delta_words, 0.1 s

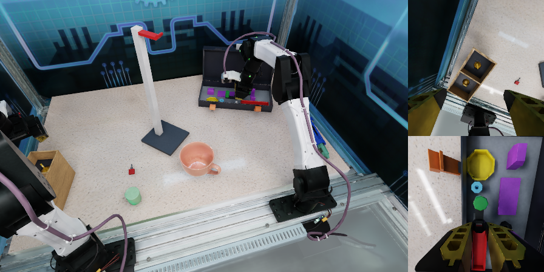R 146 639 800, -28 96 2, 7 0 100, 21. L -476 466 373, -16 97 20, 80 0 60, 93. Camera 694, 0 75 66, 100 0 0

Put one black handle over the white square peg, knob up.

R right 1 down 5 near 2 tipnear 1 close 21 L right 0
